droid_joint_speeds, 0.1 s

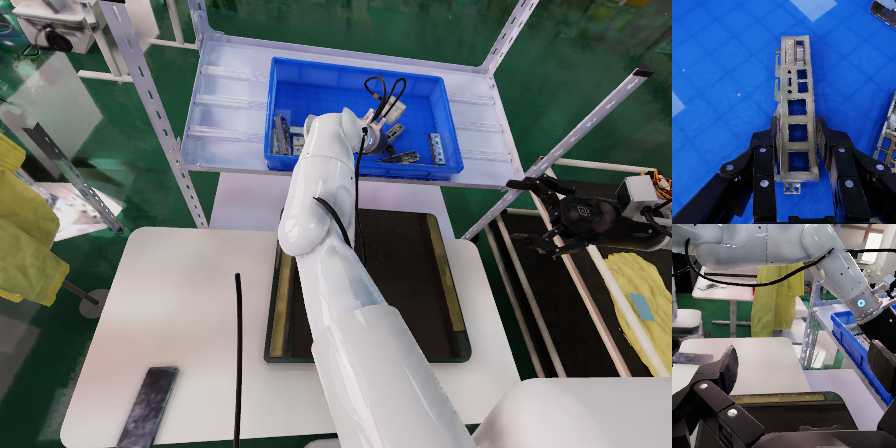R joints 64 -36 -18 75 -42 -84 10, 373 -45 552, 16 98 -10, 98 -14 13, 94. L joints -97 73 48 -32 102 47 -47, 747 73 333, 66 -45 -60, -62 -77 -11, 27. Camera 73 324 938, 53 -14 -84, -2 -99 16

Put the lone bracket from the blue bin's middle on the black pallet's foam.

[0.00, 0.00, 0.00, 0.00, 0.00, 0.00, 0.00, 0.00, 0.00, -0.01, 0.02, -0.10, 0.09, 0.01, -0.15, 1.00]
